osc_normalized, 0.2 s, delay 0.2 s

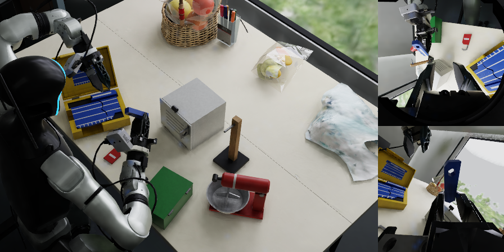R 274 -32 182, 68 67 31, 40 -69 60, 21. L 245 98 217, 0 -72 -69, -22 68 -70, 36. Camera -203 -794 1200, 42 49 -76, 77 -64 0

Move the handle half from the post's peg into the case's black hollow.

[-0.006, 0.017, 0.005, -0.012, -0.021, 0.021, 0.76, -0.002, -0.018, 0.003, -0.004, 0.003, 0.001, 0.09]
